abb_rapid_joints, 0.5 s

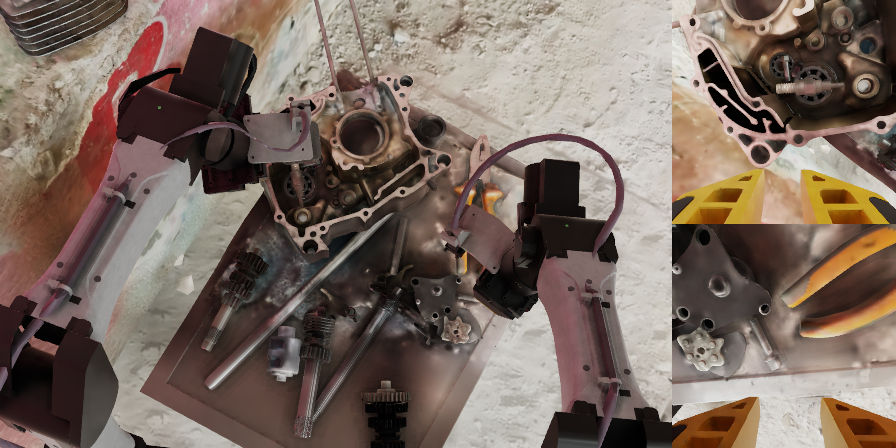R joints 1 91 60 -55 -6 -58, 284 -207 80, 7 11 -99, 86 -51 0, 30. L joints -14 102 88 -58 10 62, 385 108 167, 27 -23 -94, -95 -24 -21, 17. Camera 43 -28 1083, 28 3 -96, 11 -99 0
T_ROB_R: MoveAbsJ [1.1,91.3,60.0,-54.6,-5.8,-57.8], vmax, fine, tool0;
T_ROB_R: g_MoveTo 30.2;
T_ROB_L: MoveAbsJ [-13.9,101.9,88.4,-58.2,9.7,62.5], vmax, fine, tool0;
T_ROB_L: g_MoveTo 17.1;

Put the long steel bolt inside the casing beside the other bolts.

T_ROB_R: MoveAbsJ [6.4,96.2,57.8,-52.6,0.5,-63.6], vmax, fine, tool0;
T_ROB_R: g_MoveTo 30.7;
T_ROB_L: MoveAbsJ [-3.8,87.6,78.5,-60.7,19.4,53.2], vmax, fine, tool0;
T_ROB_L: g_MoveTo 18.0;
